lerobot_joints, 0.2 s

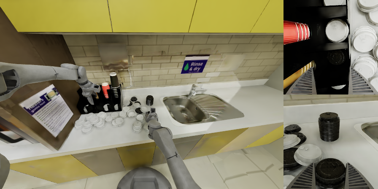R joints -60 7 -23 -110 8 -42 -32, 600 -62 34, 84 -5 -55, -7 -100 -2, 71. L joints -51 59 120 -73 -9 16 -56, 670 483 151, 31 15 -94, -95 -2 -31, 81. Base. Camera 58 25 648, 81 0 -58, 0 -100 0
{"right_j1.pos": -59.7, "right_j2.pos": 6.9, "right_j3.pos": -22.6, "right_j4.pos": -110.1, "right_j5.pos": 7.9, "right_j6.pos": -42.5, "right_j7.pos": -31.6, "right_grip.pos": 59, "left_j1.pos": -51.2, "left_j2.pos": 58.5, "left_j3.pos": 119.7, "left_j4.pos": -72.9, "left_j5.pos": -8.6, "left_j6.pos": 16.4, "left_j7.pos": -55.7, "left_grip.pos": 67, "forward.pos": 0.0, "left.pos": 0.0, "turn_left.pos": 0.0}

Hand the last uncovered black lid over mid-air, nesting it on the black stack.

{"right_j1.pos": -59.6, "right_j2.pos": 6.5, "right_j3.pos": -23.1, "right_j4.pos": -113.4, "right_j5.pos": 7.9, "right_j6.pos": -44.8, "right_j7.pos": -31.5, "right_grip.pos": 53, "left_j1.pos": -53.8, "left_j2.pos": 61.5, "left_j3.pos": 121.2, "left_j4.pos": -80.1, "left_j5.pos": -7.8, "left_j6.pos": 20.3, "left_j7.pos": -58.4, "left_grip.pos": 67, "forward.pos": 0.0, "left.pos": 0.0, "turn_left.pos": 0.0}
